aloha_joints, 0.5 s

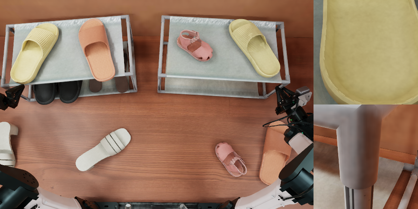R joints -42 125 66 42 -63 -15, 464 -472 126, 92 37 -13, 37 -93 -1, 12. L joints 46 118 105 -41 55 49, 441 519 231, 83 -32 -46, -36 -93 0, 93. Camera 152 6 969, 28 0 -96, 1 -100 0
[0.801, 2.060, 1.824, -0.716, 0.958, 0.855, 0.99, -0.738, 2.184, 1.147, 0.740, -1.106, -0.263, 0.12]

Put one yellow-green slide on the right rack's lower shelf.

[0.769, 2.062, 1.770, -0.641, 0.931, 0.829, 1.00, -0.738, 2.184, 1.147, 0.740, -1.106, -0.263, 0.00]
